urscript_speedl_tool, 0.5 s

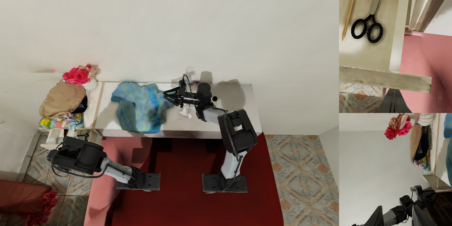R -22 741 479, -98 0 18, 0 100 -2, 29. L -464 975 278, -8 82 57, 99 2 12, 0. Camera 1062, -1 89 46, 100 1 0

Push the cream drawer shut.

speedl(in_tool([0.000, 0.000, 0.000, 0.00, 0.00, 0.00]), a=5) # right
rq_move(177) # right
speedl(in_tool([0.094, 0.023, 0.065, 0.00, 0.00, 0.01]), a=5) # left
rq_move(255) # left
